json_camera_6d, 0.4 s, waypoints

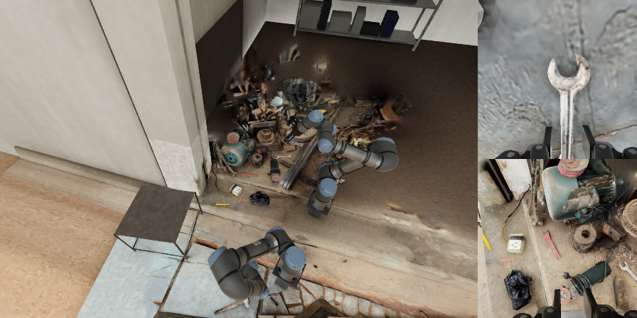R 326 -135 1632, -41 38 83, 55 -63 55, 26. L 51 841 1735, 25 34 90, -82 -42 39, 33. Camera 1882, 0 -65 -76
{"right": {"position": [0.326, -0.135, 1.632], "rotation": [-0.730, -0.681, -0.052, 0.546, -0.628, 0.555], "gripper": 0.026}, "left": {"position": [0.051, 0.841, 1.735], "rotation": [-0.514, 0.839, -0.178, -0.821, -0.421, 0.387], "gripper": 0.033}}

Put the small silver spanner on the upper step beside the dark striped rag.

{"right": {"position": [0.326, -0.135, 1.632], "rotation": [-0.730, -0.681, -0.052, 0.546, -0.628, 0.555], "gripper": 0.026}, "left": {"position": [0.050, 0.825, 1.717], "rotation": [-0.518, 0.837, -0.177, -0.818, -0.424, 0.389], "gripper": 0.000}}
